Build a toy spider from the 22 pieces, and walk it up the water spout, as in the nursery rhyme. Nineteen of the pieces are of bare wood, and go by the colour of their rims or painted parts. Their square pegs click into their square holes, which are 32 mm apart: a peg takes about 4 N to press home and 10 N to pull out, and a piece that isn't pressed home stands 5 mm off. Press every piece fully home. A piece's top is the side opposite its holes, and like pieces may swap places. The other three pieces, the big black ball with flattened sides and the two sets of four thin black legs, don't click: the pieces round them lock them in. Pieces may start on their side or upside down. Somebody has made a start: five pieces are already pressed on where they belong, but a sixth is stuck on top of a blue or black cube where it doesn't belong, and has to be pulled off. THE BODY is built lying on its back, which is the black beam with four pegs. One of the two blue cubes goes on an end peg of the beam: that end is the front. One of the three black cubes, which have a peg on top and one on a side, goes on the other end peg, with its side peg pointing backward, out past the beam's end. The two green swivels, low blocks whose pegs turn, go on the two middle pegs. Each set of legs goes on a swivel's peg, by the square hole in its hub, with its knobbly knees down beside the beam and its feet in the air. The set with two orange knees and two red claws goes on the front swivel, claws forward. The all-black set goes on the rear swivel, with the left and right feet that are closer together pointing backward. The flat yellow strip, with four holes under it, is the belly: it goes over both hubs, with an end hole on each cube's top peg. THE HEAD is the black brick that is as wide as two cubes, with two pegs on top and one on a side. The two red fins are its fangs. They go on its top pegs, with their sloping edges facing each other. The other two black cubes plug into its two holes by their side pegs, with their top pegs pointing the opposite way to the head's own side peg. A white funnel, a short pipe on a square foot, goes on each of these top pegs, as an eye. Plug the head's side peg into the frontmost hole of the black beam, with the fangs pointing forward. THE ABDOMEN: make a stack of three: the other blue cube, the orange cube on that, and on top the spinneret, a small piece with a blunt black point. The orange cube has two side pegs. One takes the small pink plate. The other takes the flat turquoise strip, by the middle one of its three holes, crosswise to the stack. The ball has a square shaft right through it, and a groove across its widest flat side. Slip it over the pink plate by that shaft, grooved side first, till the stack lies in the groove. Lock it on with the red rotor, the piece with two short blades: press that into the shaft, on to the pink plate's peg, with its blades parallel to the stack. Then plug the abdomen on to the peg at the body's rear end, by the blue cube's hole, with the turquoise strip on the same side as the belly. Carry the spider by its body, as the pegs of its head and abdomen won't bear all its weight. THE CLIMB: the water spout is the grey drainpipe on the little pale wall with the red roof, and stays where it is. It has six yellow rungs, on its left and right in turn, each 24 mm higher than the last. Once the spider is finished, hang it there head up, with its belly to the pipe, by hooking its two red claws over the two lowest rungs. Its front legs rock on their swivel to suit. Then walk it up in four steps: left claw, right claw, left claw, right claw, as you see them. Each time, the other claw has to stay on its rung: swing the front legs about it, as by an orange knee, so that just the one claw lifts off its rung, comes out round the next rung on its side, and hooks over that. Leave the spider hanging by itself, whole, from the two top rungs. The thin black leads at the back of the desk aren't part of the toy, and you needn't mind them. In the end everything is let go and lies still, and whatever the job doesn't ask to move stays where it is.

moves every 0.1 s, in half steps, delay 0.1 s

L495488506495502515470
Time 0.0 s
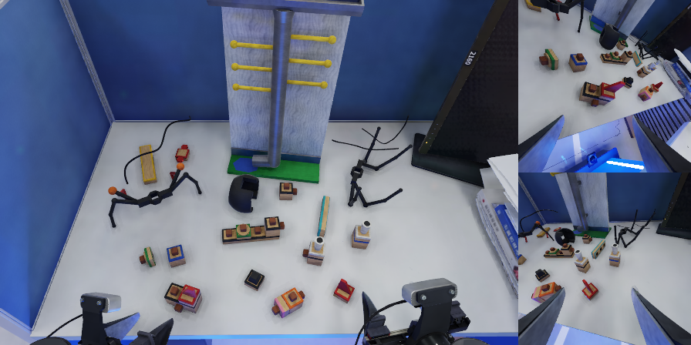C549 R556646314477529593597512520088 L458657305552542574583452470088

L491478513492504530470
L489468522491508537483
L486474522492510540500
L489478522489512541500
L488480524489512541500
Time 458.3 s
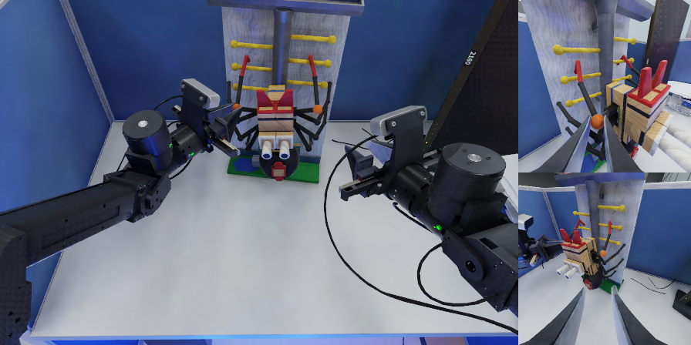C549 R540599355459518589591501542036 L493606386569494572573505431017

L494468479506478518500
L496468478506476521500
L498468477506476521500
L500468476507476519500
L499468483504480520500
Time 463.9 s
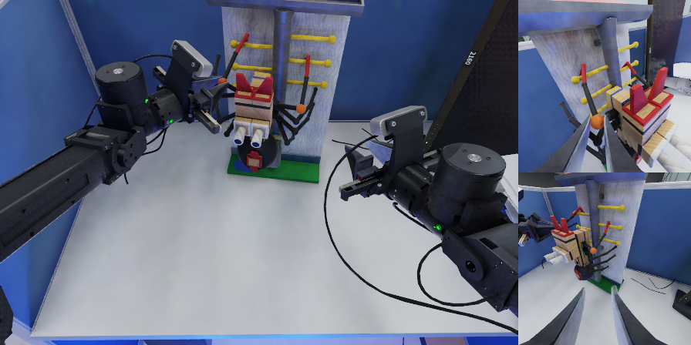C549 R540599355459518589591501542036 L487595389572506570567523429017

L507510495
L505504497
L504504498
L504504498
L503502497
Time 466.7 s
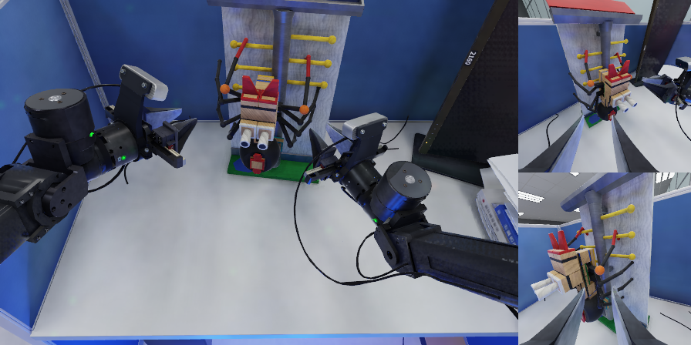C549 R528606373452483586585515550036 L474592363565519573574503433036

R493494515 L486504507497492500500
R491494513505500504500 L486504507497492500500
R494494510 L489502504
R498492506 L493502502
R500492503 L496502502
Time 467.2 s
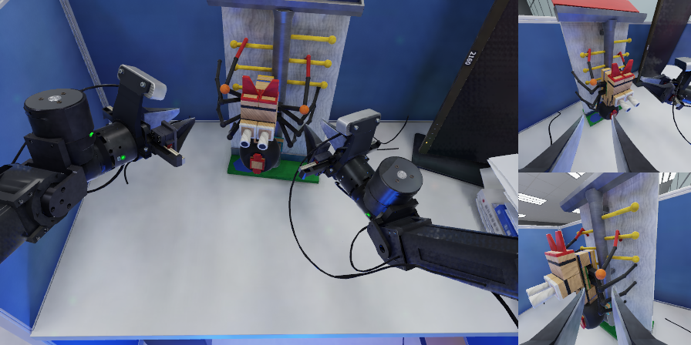C549 R526606376452481585585515551036 L473592363563520575576503435036

R500492503
R500494503
R502496501
hold
hold
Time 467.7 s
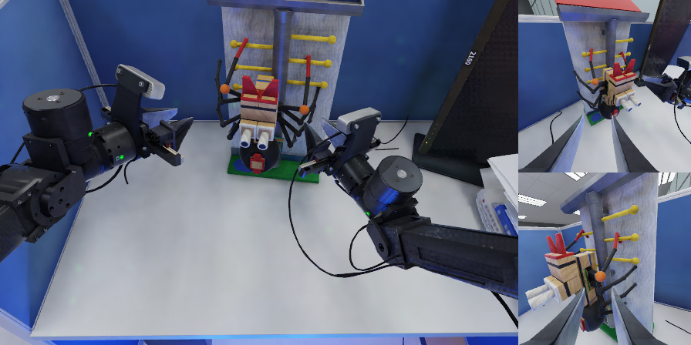C549 R526605376452480585585515551036 L472593364563520575577502436036

hold
hold
R494498510
R490496521500498497500
R488498524
R489502519
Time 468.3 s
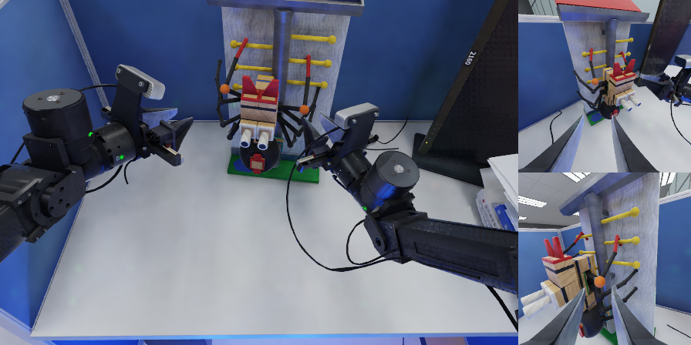C549 R525604379452479585585515551036 L472593364563520575577502436036

R490504515500498497500
R492502509
R493500508
R492498509
R490500512
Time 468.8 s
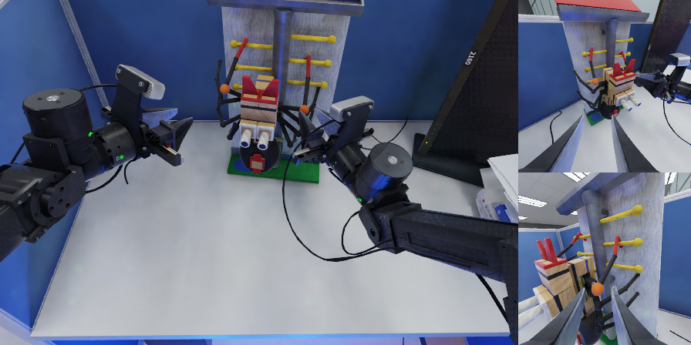C549 R523603382452479585585515551036 L472593364563520575577502436036

R487504512
R492504506
R496504502500500497494
R497502500500500497494
R497502500500500497488
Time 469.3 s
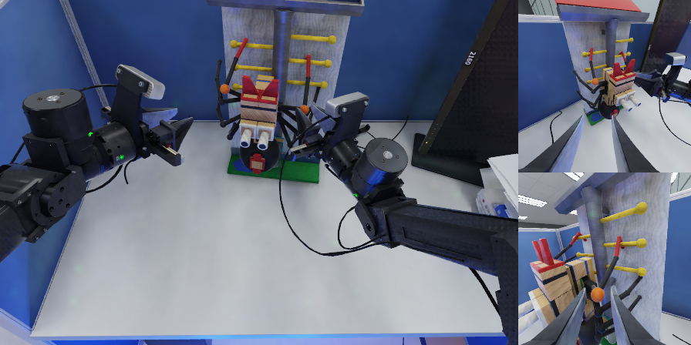C549 R522604384452479585584514552032 L472593364563520575577502436036

R500502500498500499488
R500504500498500499488
R500502500498500499489
R500500500498500499490
R500502500498500499494
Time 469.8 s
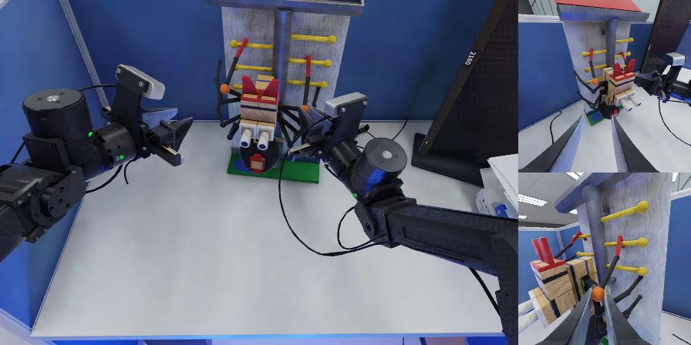C549 R522604384451479585584514552018 L472593364563520575577502436036

R500502500500500500494
R500500500500500500494
R500500500500500500504
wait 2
R506498500500500497500
R514494499
R515492497500498494500
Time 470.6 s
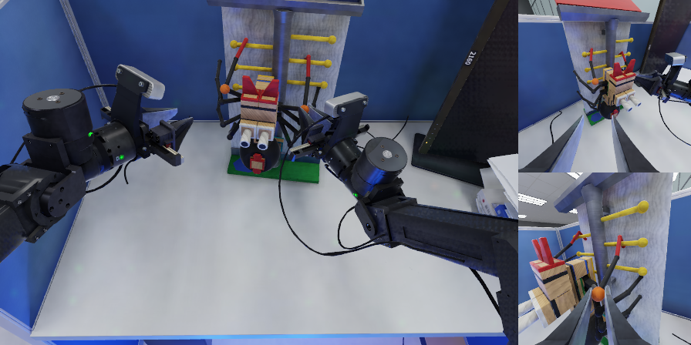C549 R522604384451480585584514552018 L472593364563520575577502436036

R521492497500498494500
R522492496500500494500
R524490497500500494500
R520488496501502493500
R515486497501504490500
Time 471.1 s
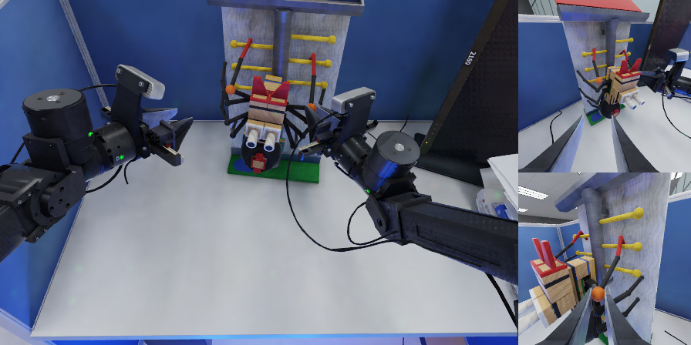C549 R525602383449484584584511553018 L472593364563520575577502436036

R513486498501506490500
R511486496502506489500
R509480492502512486500
R505478488502516483500
R505478485501520480500
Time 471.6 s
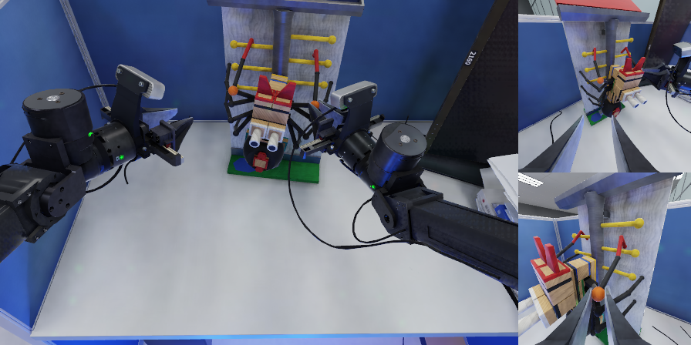C549 R526600381451489587587503549018 L472593364563520575577502436036

R503476484501520480500
R500474484500522479500
R496472483501524477500
R497472482501526477500
R497468482501526477500
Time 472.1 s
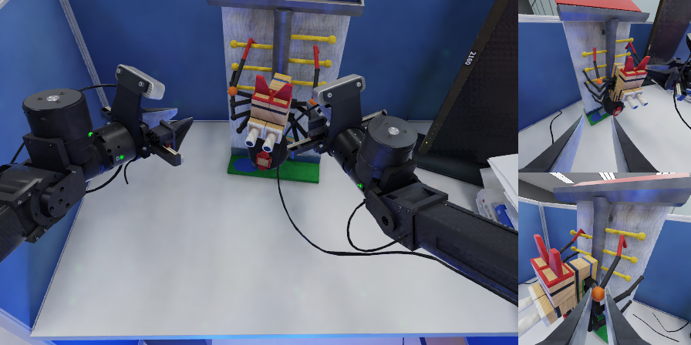C549 R524595377465499594593486534018 L472593364563520575577502436036

R500466487500520479500
R504464493499514480500
R502464494500508482500
R505462494500508482500
R507460498500506484500
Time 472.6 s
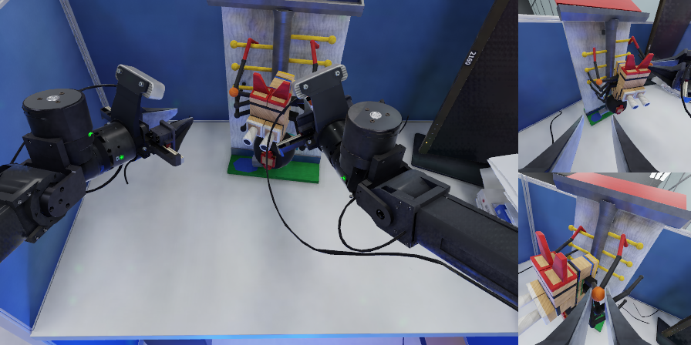C549 R523591375475509596592471527018 L472593364563520575577502436036

R508460499499502486500
R509460502499498489500
R507462504499498489500
R503470503502498494500
R503476503
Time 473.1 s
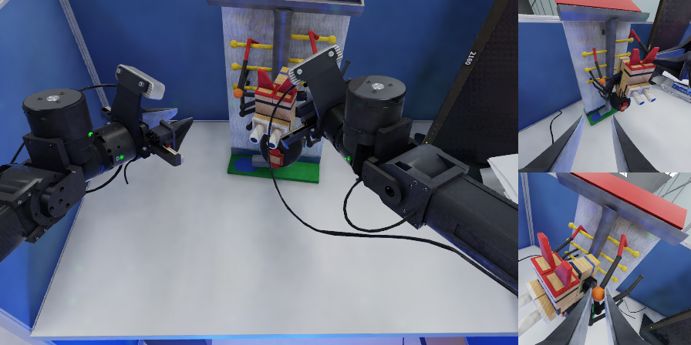C549 R524587374475516596588463529018 L472593364563520575577502436036

R502480501506500502500
R502480501506500502500
R502480501506500502500
R502480501506500502500
R502480501507500504500
R502482501507500504500
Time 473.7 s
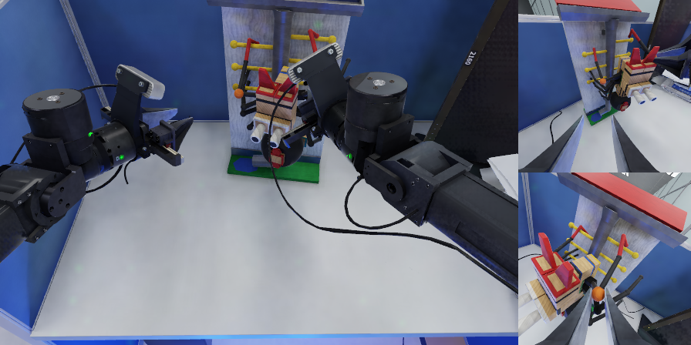C549 R524587375475517595587461530018 L472593364563520575577502436036

R500482500506500502500
R499484502505500504500
R500484500505500504500
R500486500505500504500
R500486500
R500490500
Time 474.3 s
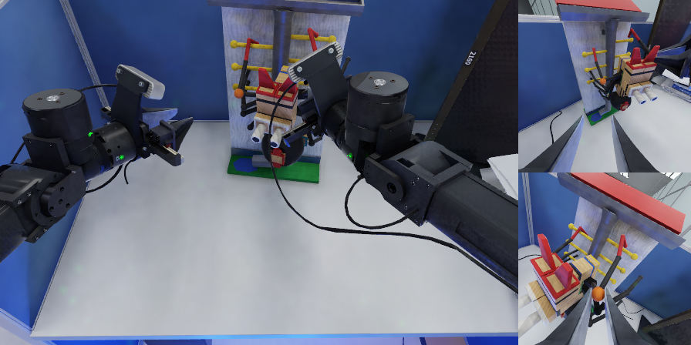C549 R524586375475515596587461529018 L472593364563520575577502436036

R500492500
R500494500
hold
hold
hold
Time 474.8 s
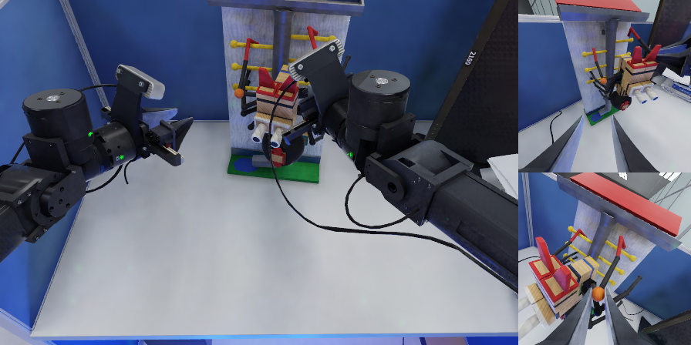C549 R524585375475514596588461529018 L472593364563520575577502436036

hold
R508498507499494502500
R517494514499486502500
R520492517497482500500
R520494517496482499500
R515508516495482503500
R511522518494480510500
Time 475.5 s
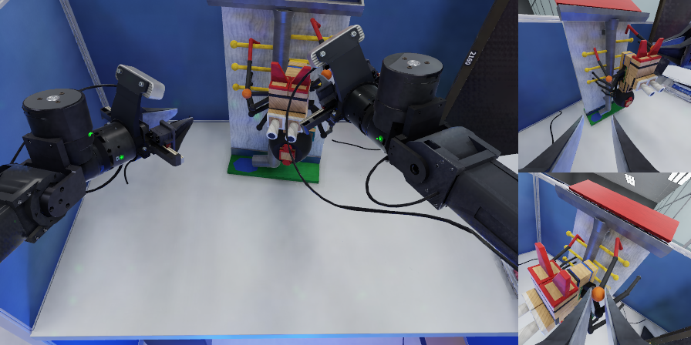C549 R528581378464513592585464538018 L472593364563520575577502436036

R507530519494480513500
R506534521494480516500
R500528513494486510500
R495530506495490509500
R495536503495494509500
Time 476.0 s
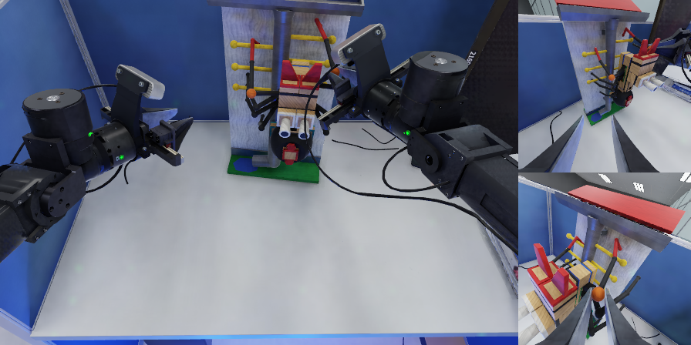C549 R532583382453510588583472548018 L472593364563520575577502436036

R495538503495494509500
R495538503493494508500
R492536503495494506500
R492538503493494508500
R495540503493494508500
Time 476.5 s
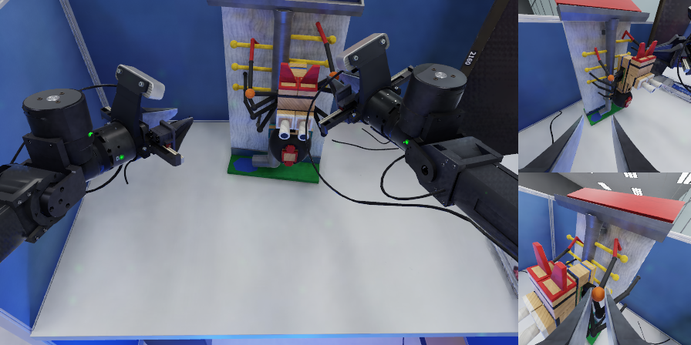C549 R532586383450505587584478549018 L472593364563520575577502436036

R495538503492496506500
R493532502493496502500
R494530500492498501500
R494530500491498498500
R494530500491498498500
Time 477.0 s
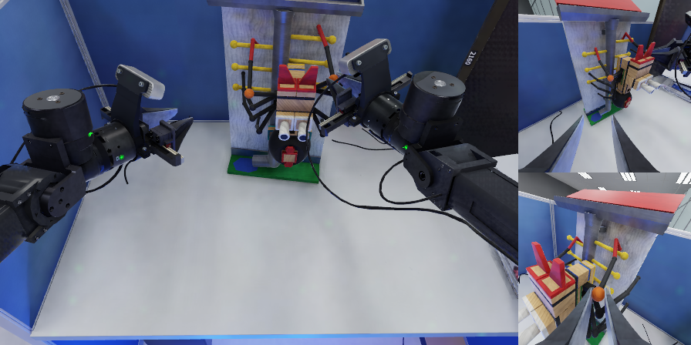C549 R532587383449502586584481550018 L472593364563520575577502436036

R494530500491498498500
R494528500491498498500
R496526502491498498500
R496522499494498498500
R496518499494498498500
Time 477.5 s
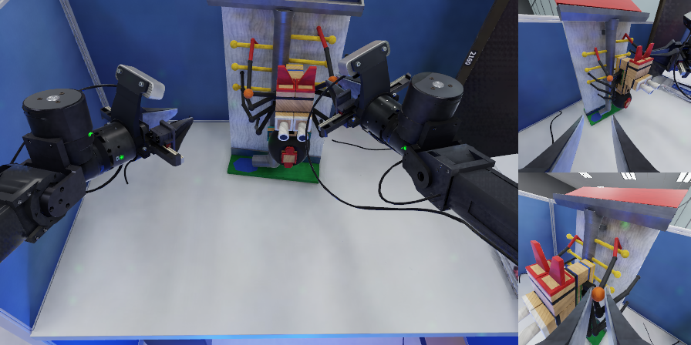C549 R532589383449504586584482550018 L472593364563520575577502436036

R497512497
R498510499
R498510499
R498508499
R500504500
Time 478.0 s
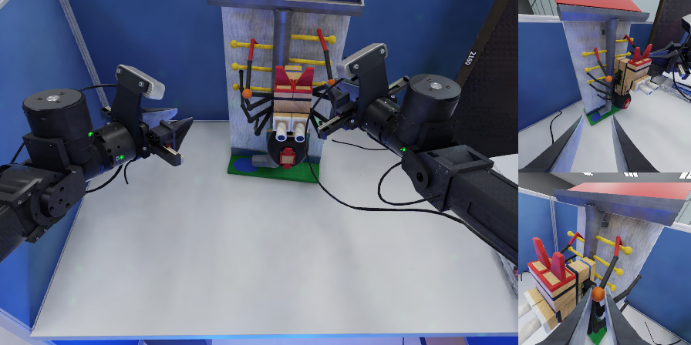C549 R532590383449505586584482551018 L472593364563520575577502436036

R500504500
hold
hold
hold
R502500501500500500519
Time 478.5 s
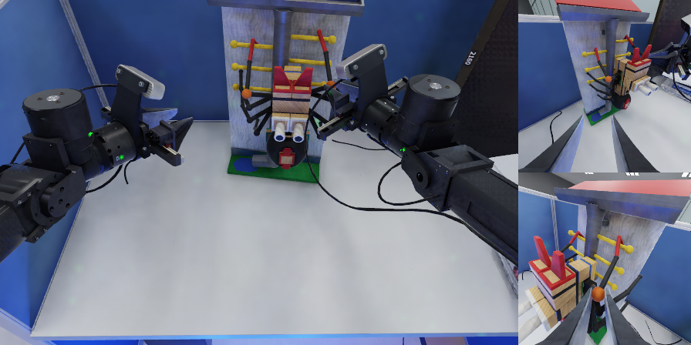C549 R532590383448506585584482552018 L472593364563520575577502436036

R502500501500500500519
R514496483502502501512
R527492465
R530480444497504503500
R528472434493508508500
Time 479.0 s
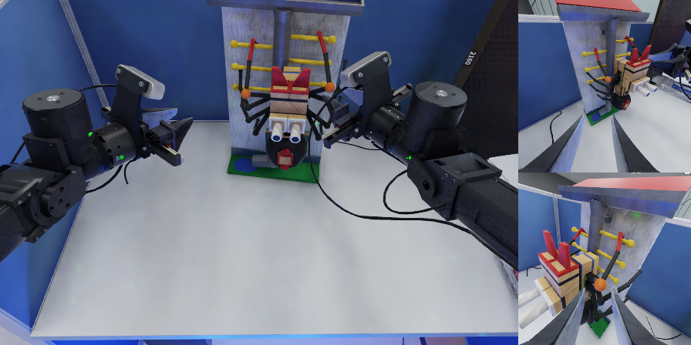C549 R533591378448507585583483552036 L472593364563520575577502436036

R520480449491508508500
R516488453487510509500
R515492452484512510500
R514488454484512510500
R513490464487512509500
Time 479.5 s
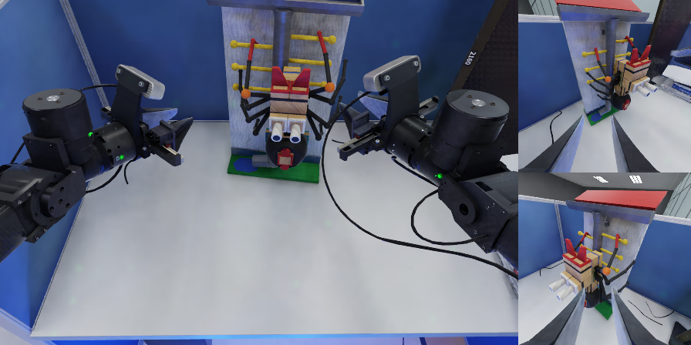C549 R537585365452511587587491549036 L472593364563520575577502436036

R514498472488510508500
R512496476492510506500
R511498481493508505500
R510500485495506503500
R509498487495506503500
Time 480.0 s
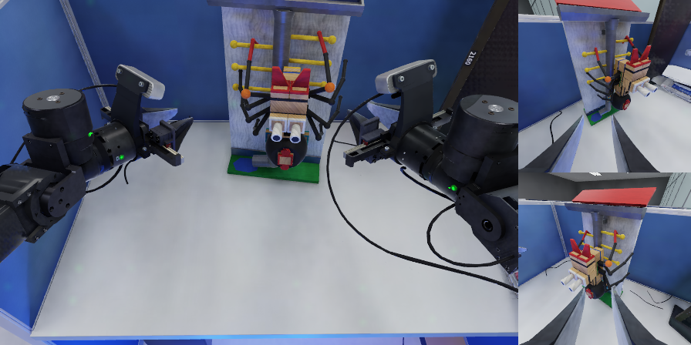C549 R538584358455515588589498545036 L472593364563520575577502436036

R509498487495506503500
R509496487496506505500
R509494489497506503500
R508496494497506503500
R506498500
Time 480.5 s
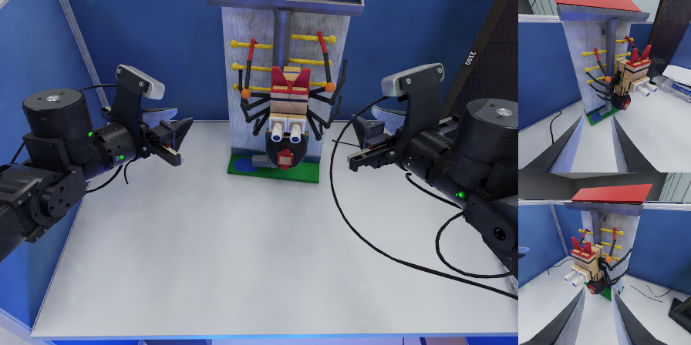C549 R539584355457518589590501543036 L472593364563520575577502436036

R504496501
R504494501
R504494501
R506494502
R504494501
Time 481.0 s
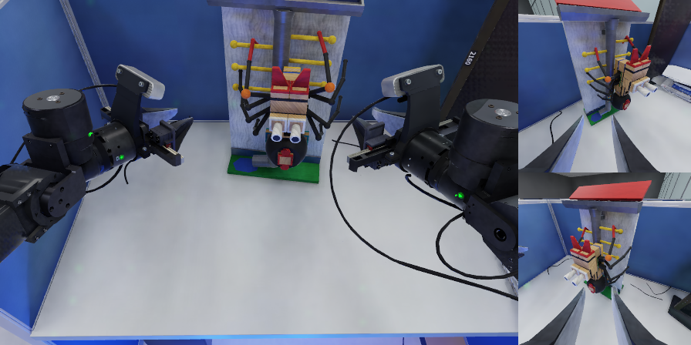C549 R539584355458518589591502542036 L472593364563520575577502436036

R503496500
hold
hold
hold
hold
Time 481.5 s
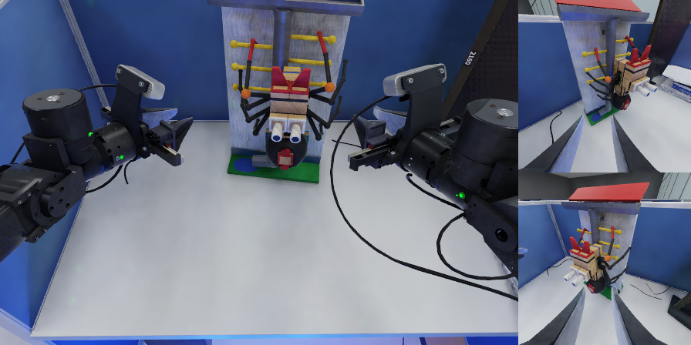C549 R540584355459518589591502542036 L472593364563520575577502436036

hold
hold
hold
hold
hold
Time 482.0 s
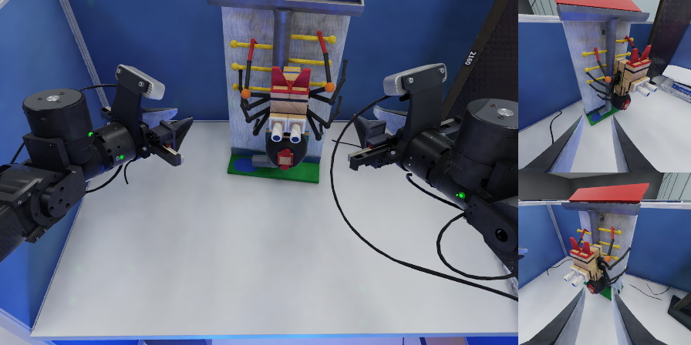C549 R540583355459518589591502542036 L472593364563520575577502436036

hold
hold
hold
hold
hold
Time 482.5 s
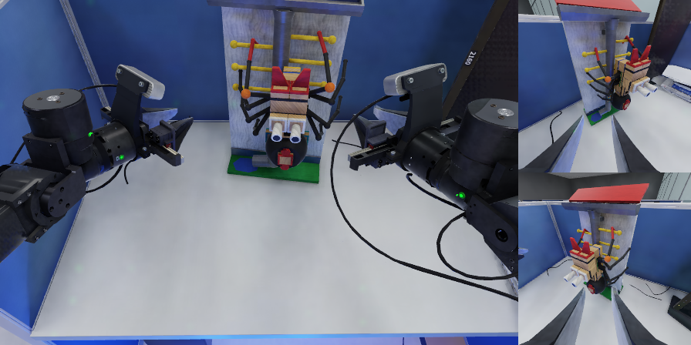C549 R540583355459517589591502542036 L472593364563520575577502436036

done
